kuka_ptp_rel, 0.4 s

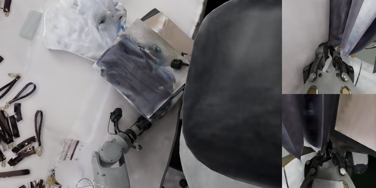R joints -62 -5 -19 -133 18 11 -35, 116 -192 31, 49 42 -77, -26 -76 -59, 0. L joints 43 -63 -7 -78 -15 -9 -54, 214 -37 8, -42 -71 -56, -29 -48 83, 0. Camera 217 62 944, 6 -21 -98, -96 -27 0

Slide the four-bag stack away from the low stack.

R: PTP_REL {A1 0.66, A2 -4.39, A3 1.22, A4 0.63, A5 2.87, A6 3.71, A7 -0.90}
L: PTP_REL {A1 -0.66, A2 1.58, A3 -0.57, A4 0.93, A5 -0.90, A6 -2.01, A7 -1.74}
